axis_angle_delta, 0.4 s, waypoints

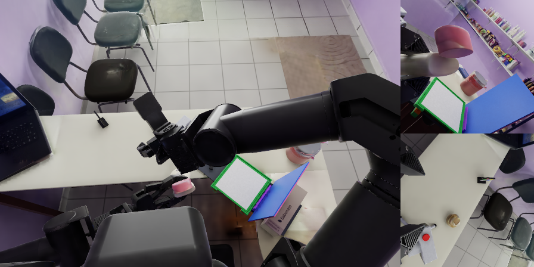R 391 50 277, 48 36 -80, 60 -80 0, 73. L 278 -31 183, 52 -82 -22, -71 -28 -64, 29. Camera 81 -72 919, 45 -2 -89, -4 -100 0

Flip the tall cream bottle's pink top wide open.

right position: 0.0 0.0 0.0; gripper: 7.4
left position: 5.5 -4.8 1.7; rotation: -0.68 0.54 0.50 25.4; gripper: 0.0
